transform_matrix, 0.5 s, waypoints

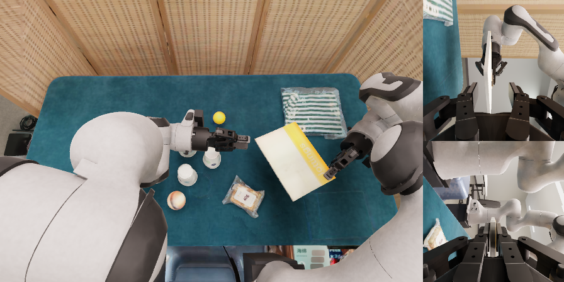R 315 -386 192, -66 75 0, 1 1 100, 7. L 416 -138 200, -11 -99 1, 2 1 100, 42. Camera 161 -41 851, 37 0 -93, -1 -100 -1
right matrix: -0.754 0.010 -0.657 0.315 -0.657 0.015 0.754 -0.386 0.017 1.000 -0.004 0.192; gripper: 0.007
left matrix: 0.994 0.020 -0.110 0.416 -0.110 0.006 -0.994 -0.138 -0.019 1.000 0.008 0.200; gripper: 0.042

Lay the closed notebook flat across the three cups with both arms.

right matrix: -0.755 -0.001 -0.656 0.316 -0.656 -0.001 0.755 -0.383 -0.002 1.000 0.000 0.190; gripper: 0.000
left matrix: 0.996 0.003 -0.084 0.423 -0.084 0.000 -0.996 -0.137 -0.003 1.000 0.000 0.189
